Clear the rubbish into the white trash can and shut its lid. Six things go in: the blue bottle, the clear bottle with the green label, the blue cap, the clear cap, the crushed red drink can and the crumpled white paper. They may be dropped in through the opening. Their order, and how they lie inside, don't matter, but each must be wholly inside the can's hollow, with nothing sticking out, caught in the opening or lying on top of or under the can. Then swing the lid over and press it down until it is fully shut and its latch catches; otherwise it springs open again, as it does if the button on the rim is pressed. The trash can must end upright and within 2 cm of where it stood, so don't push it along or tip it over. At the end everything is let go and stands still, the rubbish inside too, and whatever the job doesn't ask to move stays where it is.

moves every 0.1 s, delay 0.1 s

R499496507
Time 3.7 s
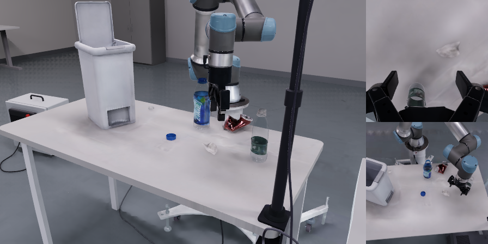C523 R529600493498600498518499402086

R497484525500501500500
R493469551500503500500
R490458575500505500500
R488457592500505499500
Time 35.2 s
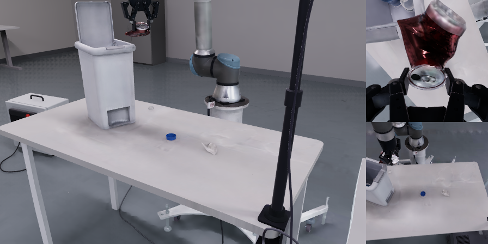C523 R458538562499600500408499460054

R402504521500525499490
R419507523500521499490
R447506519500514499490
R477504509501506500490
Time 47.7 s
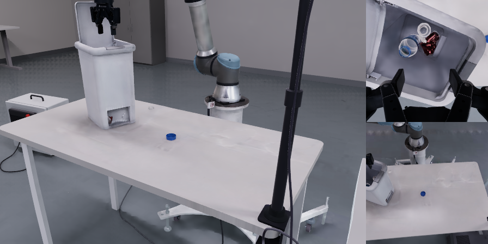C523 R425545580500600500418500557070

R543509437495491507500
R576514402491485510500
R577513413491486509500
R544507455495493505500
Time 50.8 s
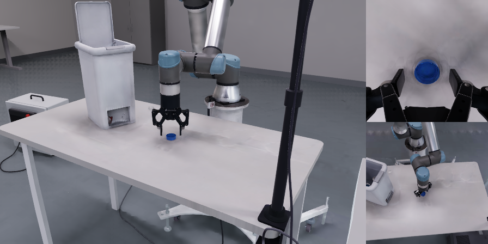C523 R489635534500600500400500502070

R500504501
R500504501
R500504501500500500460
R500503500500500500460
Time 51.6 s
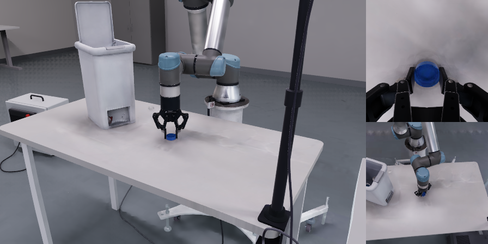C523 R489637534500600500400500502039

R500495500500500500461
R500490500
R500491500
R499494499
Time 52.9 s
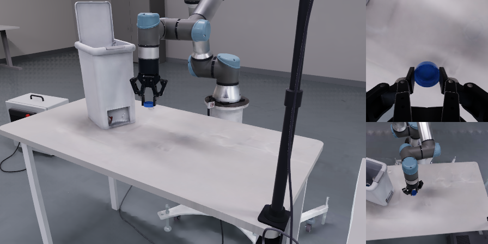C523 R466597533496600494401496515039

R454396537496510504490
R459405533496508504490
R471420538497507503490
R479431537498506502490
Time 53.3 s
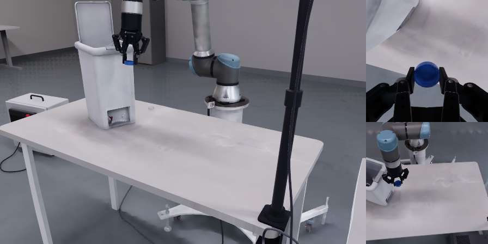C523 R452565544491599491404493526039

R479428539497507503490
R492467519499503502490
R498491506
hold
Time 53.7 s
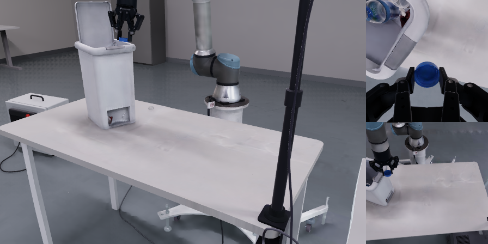C523 R446546555488599489406491532039

hold
hold
R484500514502505497490
R451501546505516492490
R424502579508527487490
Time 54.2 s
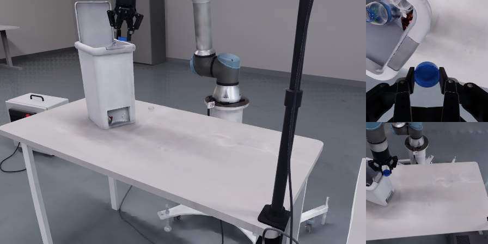C523 R443546558489599491407493535039

R432502578508525488490
R465502545504514493490
R491501513501504498490
hold
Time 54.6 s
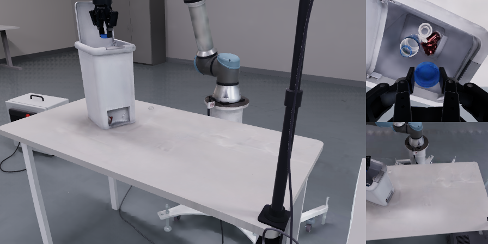C523 R424547580500600500418500557039

hold
hold
R500497500500500500523
R500494500500500500523
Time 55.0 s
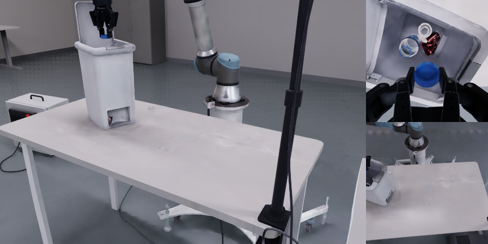C523 R424547580500600500418500557039

R500495500500500500523
R499499500500500500516
hold
hold
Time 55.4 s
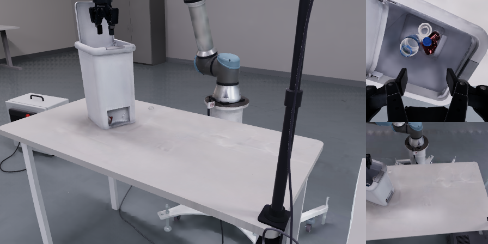C523 R424545580500600500418500557062

hold
hold
R502501501
R509499506499499502500
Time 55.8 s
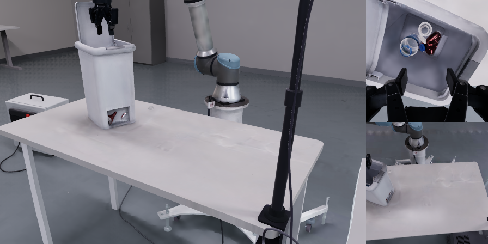C523 R423545580500600500418500557062

R520498512498499504500
R530497519497499507500
R538500524497499508500
R542504529496499508500
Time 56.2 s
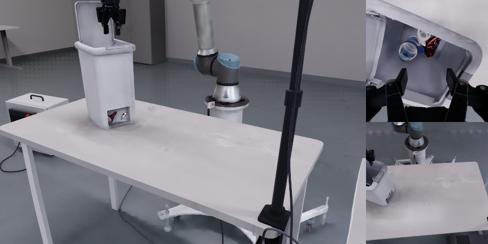C523 R431545585495600498417497556062

R545509532496498508500
R544514533495499508500
R541517532496499508500
R535518529496499507500
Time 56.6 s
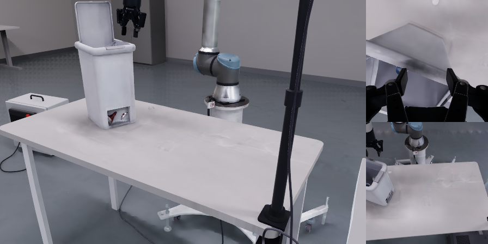C523 R446549596485599493417491555062

R527516523497499506500
R518511514498499504500
R508505506
R502501501
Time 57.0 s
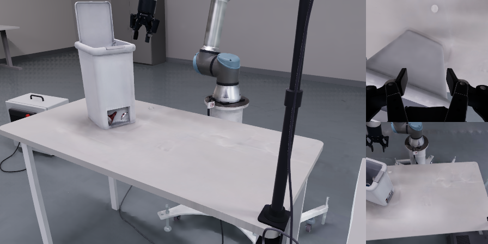C523 R456555604478597489417488555062

hold
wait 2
R499509499500500499500
R494534497501500497500
R490569498503500495500
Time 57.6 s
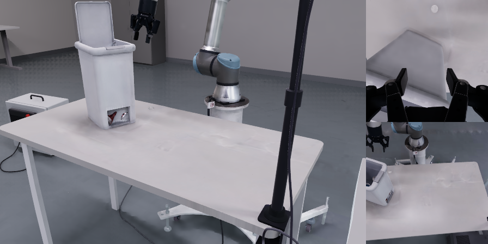C523 R455557604479597489417488555062

R489601502505499493500
R496620511506499491500
R505627521506498490500
R516621530505499490500
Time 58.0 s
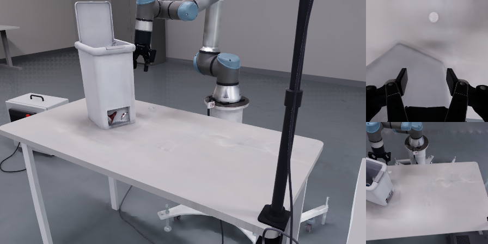C523 R453593605488599495416492553062

R523605534504499491500
R524581532503500492500
R518551523502499495500
R509522511
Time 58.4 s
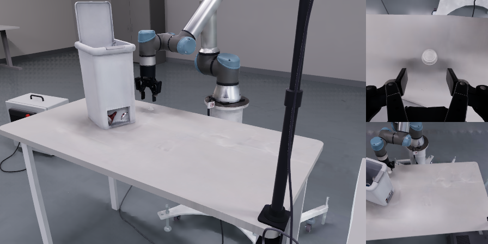C523 R460628616499600499415499552062

R502505502
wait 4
R500503499
R501506498
R501507497
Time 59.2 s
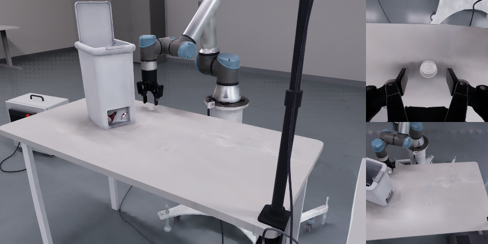C523 R461632618500600500414500552062

R501507497
R500506498
R501506498
R501505498
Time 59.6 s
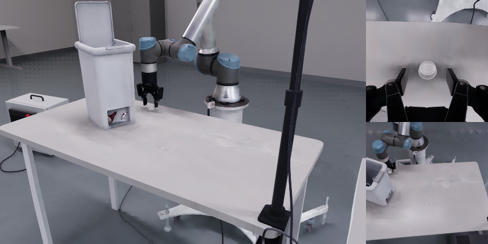C523 R461634617500600500414500552062

R501505499
R500504499
R501504500
R501503500500500500460
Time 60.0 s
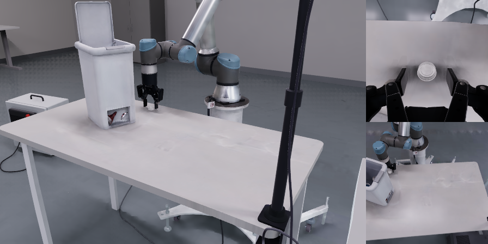C523 R462636617500600500414500552062

R501503500500500500460
R500501499500500500460
R500501499500500500460
R500500500500500500471
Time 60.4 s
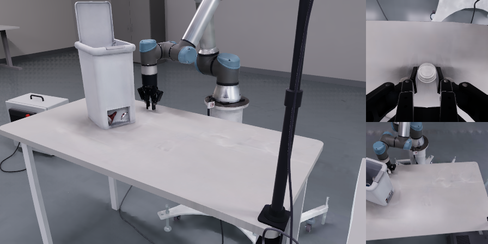C523 R462637617500600500414500552029

R500500500500500500472
R500495500500500500472
R500490500500500500472
R500491499
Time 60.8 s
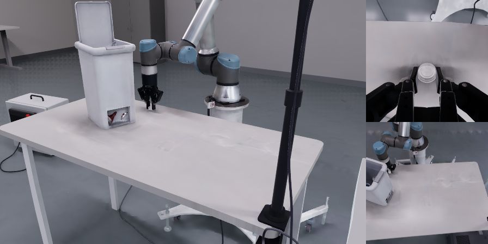C523 R462636617500600500414500552028

R500495499
hold
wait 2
R492484493499500502490
R476442478497498508490
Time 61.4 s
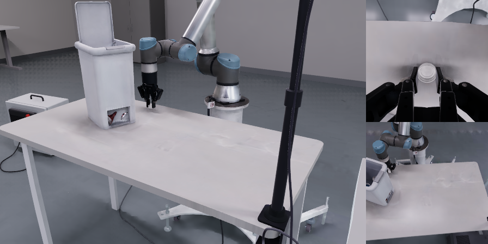C523 R462634617500600500414500552028

R462383463494496516490
R472404472495496514490
R480379478493496516490
R492361489492497517490
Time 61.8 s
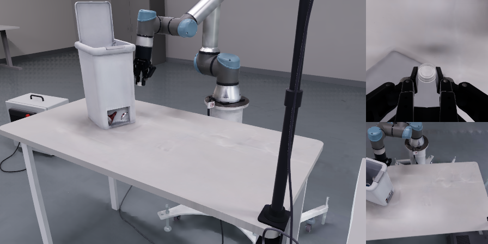C523 R452603607485599494413490549028

R493374490492497515490
R505399503494498512490
R508433507496498508490
R507441505497499507490
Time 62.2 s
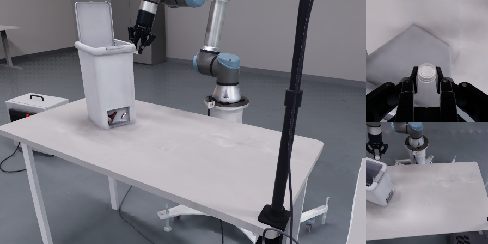C523 R450561605468594485415478547028

R502487502
hold
hold
hold
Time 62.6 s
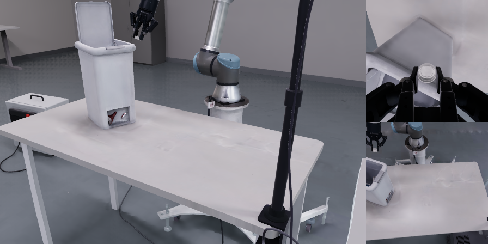C523 R452551605465592483415476547028

R498499498
R493495493501500497490
R486490485503500495490
R478486477505500492490
R472486471506500490490
R467488468506500488490
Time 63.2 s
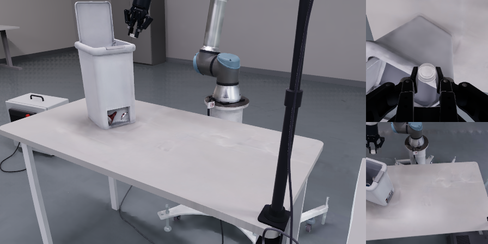C523 R446548599471595487414480546028

R465491467506500487490
R464496468506500487490
R466500470506500487490
R469504474505500488490
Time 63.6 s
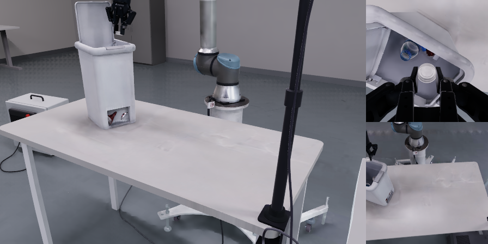C523 R433544588487599494411491545028

R474505479505500490490
R480506484503501492490
R487505490502501495490
R494503496
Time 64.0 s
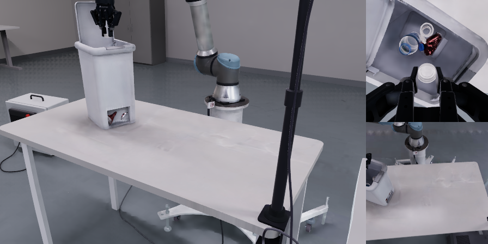C523 R425546580499600500411499545028

R498501500
hold
hold
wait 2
R500498500500500500518
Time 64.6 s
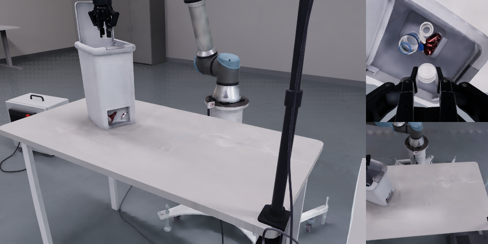C523 R424546580500600500411500545028

R500496500500500500518
R500496500500500500518
R500498500500500500511
hold
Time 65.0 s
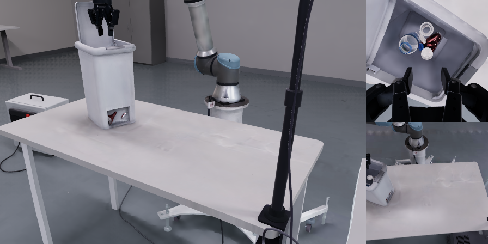C523 R424545580500600500411500545046

hold
hold
hold
hold
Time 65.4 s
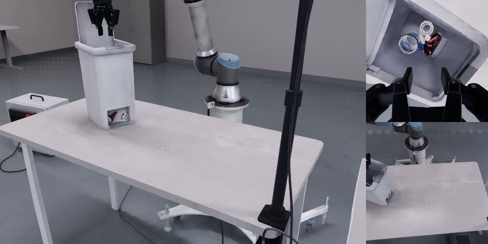C523 R424545580500600500411500545046

hold
hold
hold
R500498501500499500500
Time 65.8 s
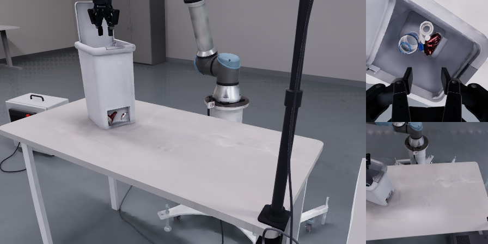C523 R424545580500600500411500545046

R498491503500496501500
R496480506499492503500
R495468510499487504500
R495458515498484506500
R495448519498481507500
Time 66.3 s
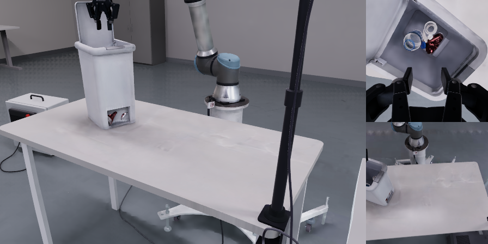C523 R422538582497600499406498535046

R496442523498479508500
R498438526499476508500
R500436529500475509500
R503434532501474510500
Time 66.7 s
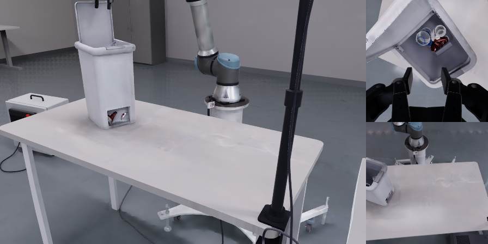C523 R421517590488599495401489508046

R506434534502475511500
R509437536502475511500
R511441536503477511500
R513445535504478510500
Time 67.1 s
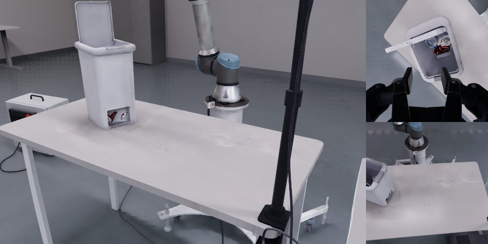C523 R423494602478597492406476477046

R514451533504480509500
R514458529504482508500
R513467525503486507500
R511475519503490505500
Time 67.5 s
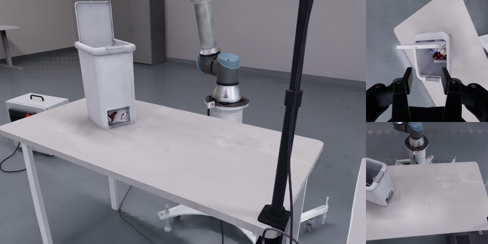C523 R428478614469595490418468453046

R507484512502494503500
R503492505501497501500
hold
hold
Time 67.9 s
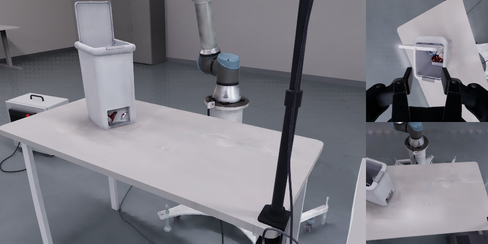C523 R430472618467594490422467446046

hold
hold
R484529496502500495500
R451596490507500481500
R454589491507500482500
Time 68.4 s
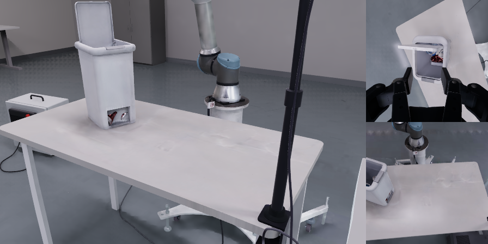C523 R426479617471595491421471446046

R448620498508500476500
R463600504505500481500
R469587504504501483500
R492524501501500495500
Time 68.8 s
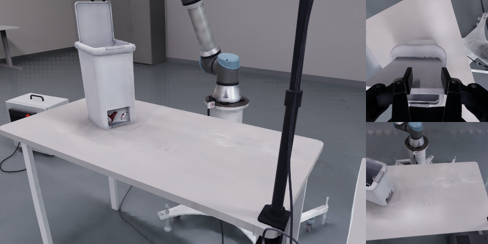C523 R409519616498600500417498445046

hold
hold
hold
hold
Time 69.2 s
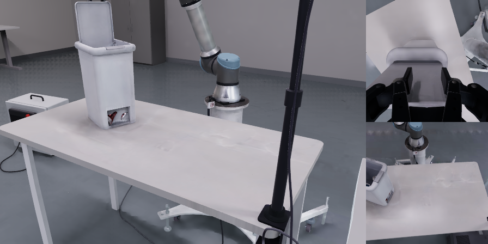C523 R408522616500600500417500445046

R504500495500500500460
R507499490500500500460
R510498486500500501460
R508497487499500501471
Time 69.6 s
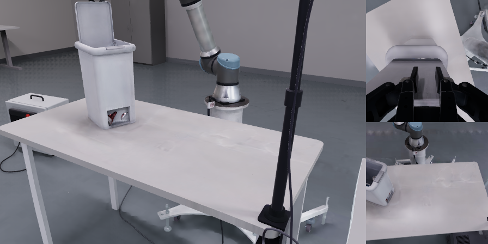C523 R409522615501600501417501445029

R508497487499500501486
R507497486
R509497485
R507497488
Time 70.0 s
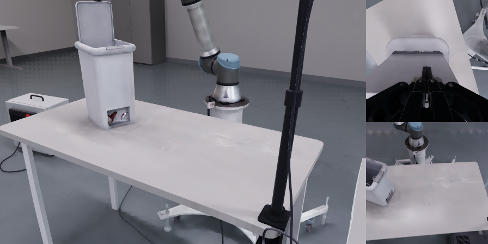C523 R412521609500600500417500445000

R507498488
R507499487
R508499485
R506499488
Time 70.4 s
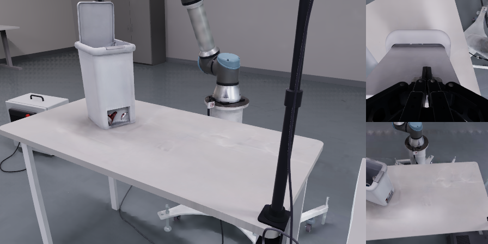C523 R415521605500600500417500445000

R506500489
R507501488
R508502485
R506501488
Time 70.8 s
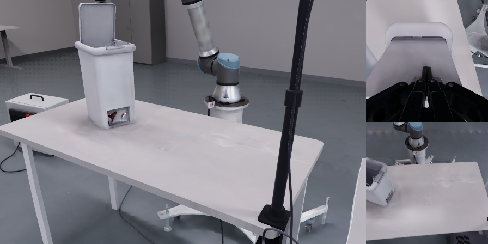C523 R417522600500600500417500445000

R506502489
R507503488
R508504486
R506503489
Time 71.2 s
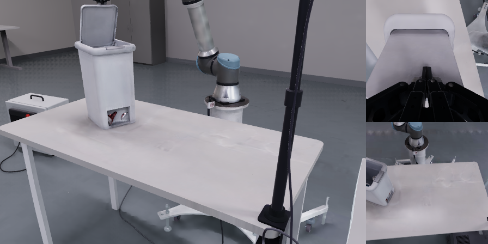C523 R419523596500600500417500445000

R506503489
R506504488
R507506486
R505505490
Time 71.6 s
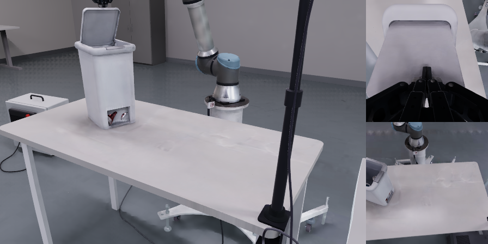C523 R421525592500600500417500445000

R505506490
R506506490
R507508488
R505506490
